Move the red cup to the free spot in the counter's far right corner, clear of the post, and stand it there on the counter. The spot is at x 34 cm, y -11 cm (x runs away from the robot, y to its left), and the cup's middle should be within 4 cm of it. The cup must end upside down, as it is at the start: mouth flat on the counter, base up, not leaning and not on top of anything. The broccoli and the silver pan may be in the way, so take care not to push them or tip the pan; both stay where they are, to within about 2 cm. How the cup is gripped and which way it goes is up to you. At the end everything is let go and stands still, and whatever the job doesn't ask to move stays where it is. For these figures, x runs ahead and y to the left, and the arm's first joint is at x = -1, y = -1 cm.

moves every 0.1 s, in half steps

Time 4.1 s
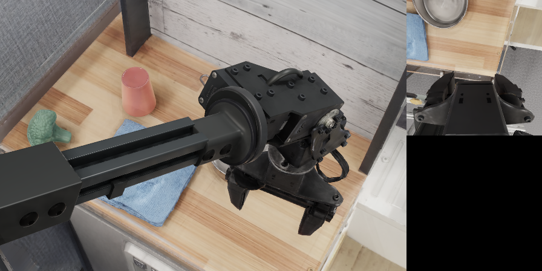C558 R512626307496600501409496541056

R484502523
R471504546
R460508561500494498500
R459508563500492498500
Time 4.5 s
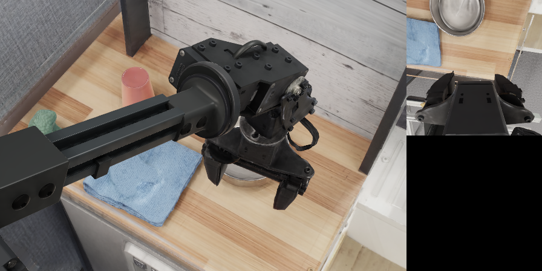C558 R505626314497600500409497540056

R461508563500494498500
R475508546
R475508548
R470506558502496498500
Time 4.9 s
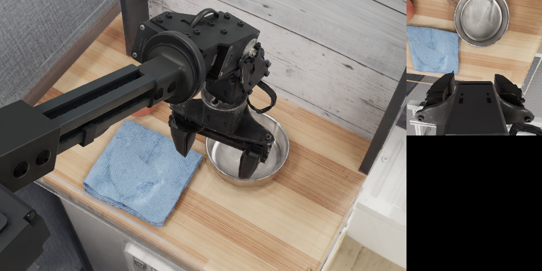C558 R498628323497600499408497540056

R463506569502494496500
R476506550
R476508550502494498500
R470508558
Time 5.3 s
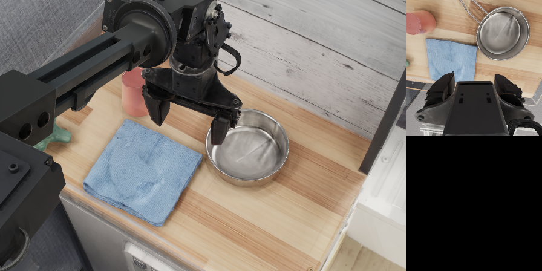C558 R491629333498600499408499538056

R463510567500494498500
R474508550500494498500
R473510548
R470510554
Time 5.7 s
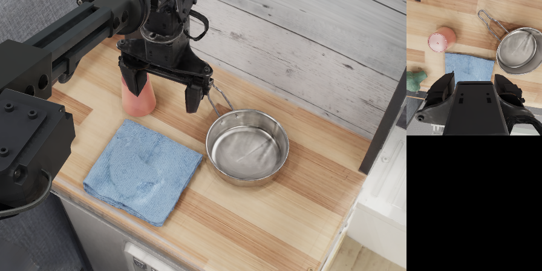C558 R485630344500600501407500537056

R466512557500496498500
R469514546498494498500
R479514538
R486516529
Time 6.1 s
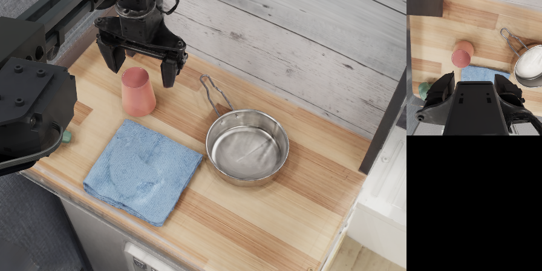C558 R479632352501600501406500535056

R490516523
R493514519
R493510517
R497512514
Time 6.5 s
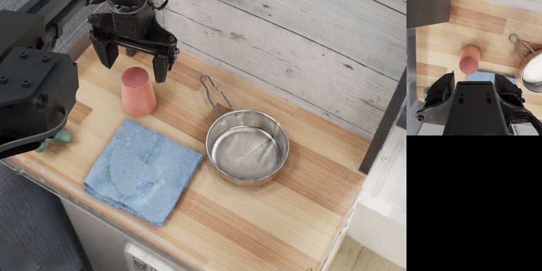C558 R477633355501600501406501535056

R499514512
R499516514
R497514514
R499510510
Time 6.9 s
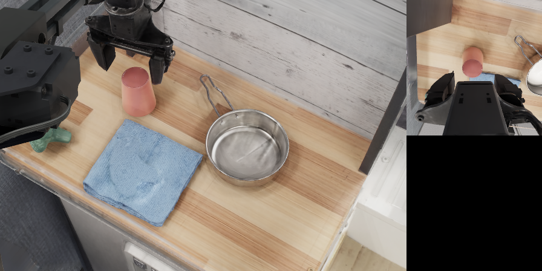C558 R476636356500600499406501535056

R503506508
R505502508
R505502508
R505502508
R504504506
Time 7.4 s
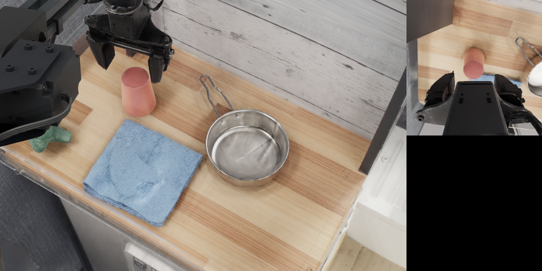C558 R476636356501600499406501535056

R504502504
R504502502
hold
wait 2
R500516496
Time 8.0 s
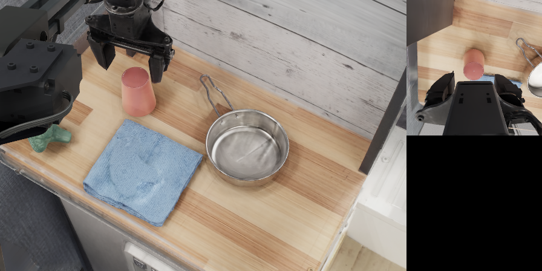C558 R476636357501600500406501535056

R498528494
R497528492
R497528490
R499526492
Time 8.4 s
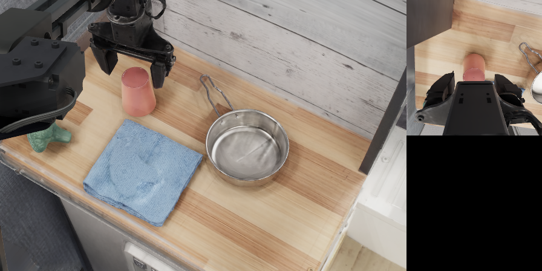C558 R476640357501600501406501535056

R499522492
R499516492
R498516494
R500518494
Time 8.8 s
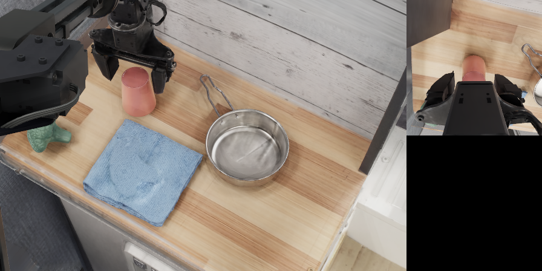C558 R476642357501600501406501535056

R500520494
R497520492
R498512494
R499508492
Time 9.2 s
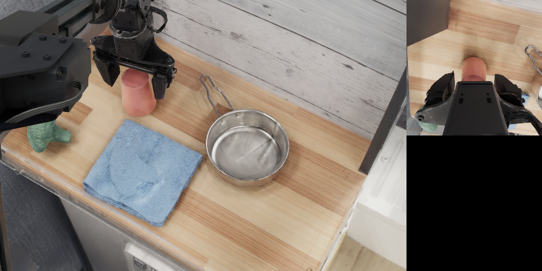C558 R476645357501600501406501535056

R498506494
R498504496
R500504494
R498504494
R500502496
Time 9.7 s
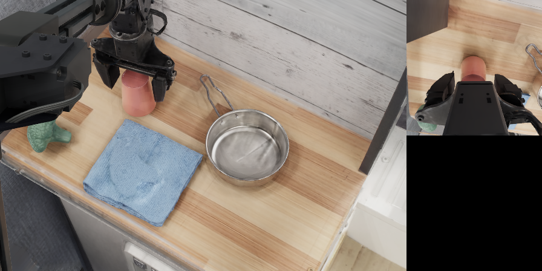C558 R476646356501600500406501535056

hold
hold
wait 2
R500500500500500500471
R500500500500500500471
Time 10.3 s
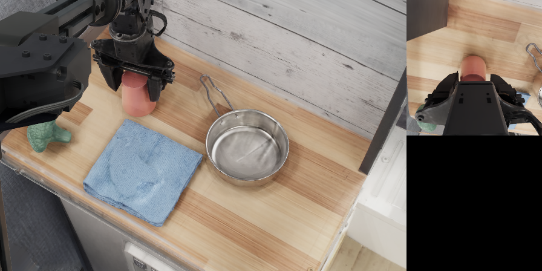C558 R476646356501600500406501535045

R500500500500500500483
R500500500500500500492
R500500500500500500492
R500500500500500500492
R500478500
R500458502
R500438502
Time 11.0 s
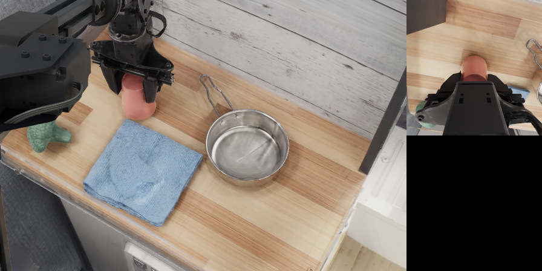C558 R476644355500600497406501535036

R500422502
R503442508
R502470506
R500490502
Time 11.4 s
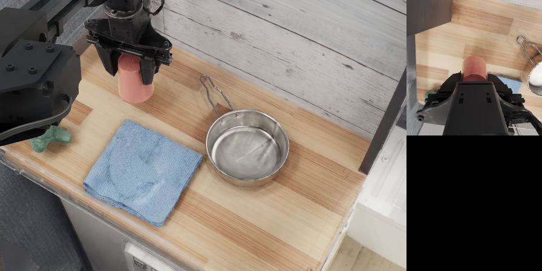C558 R476637355500600498406501535036

R500490502
R502490502
R500490504
R500490504
R500494502
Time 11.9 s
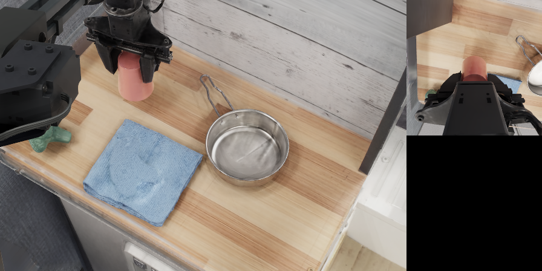C558 R476636356500600498406501535036

hold
hold
hold
R521484488500512500490
R542470477500526500490
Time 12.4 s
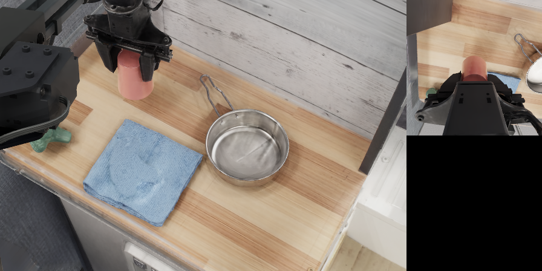C558 R477634355500600498407501538036

R558472468502534500490
R569484461502536500490
R554496468498528500490
R552504466498528500490
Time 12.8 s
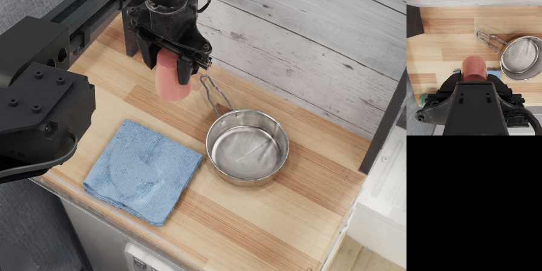C558 R488629350501600501417500556036

R557508462498532502490
R550506466498526502490
R554506466498528500490
R557508464498532500490
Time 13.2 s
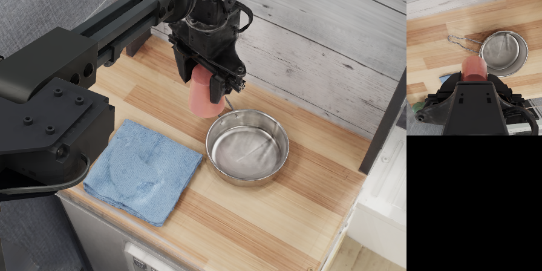C558 R498630344500600500430500571036

R550508466498526502490
R553508464500526500490
R559508462500532500490
R550508466498528502490
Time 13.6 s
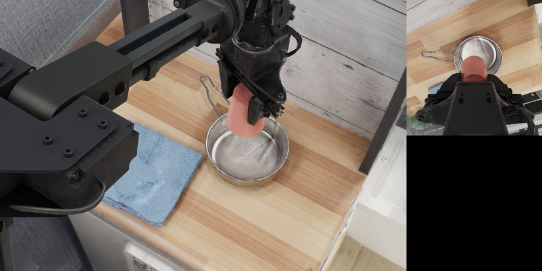C558 R508630338500600500444500583036

R552508466498528500490
R559510464498532500490
R550508468498526502490
R554510468500528500490
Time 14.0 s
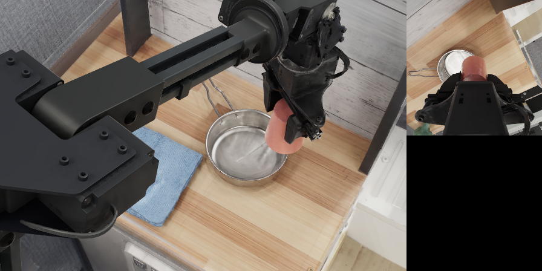C558 R518629333501600501460500592036

R559518464498534502490
R550518468498526502490
R533540480498522502490
R519556489498520502490
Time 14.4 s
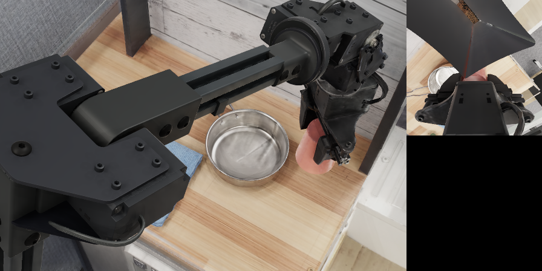C558 R526632328501600500476500597036

R515560489498516502490
R507542489498510502490
R501538492498504504490
R500540494
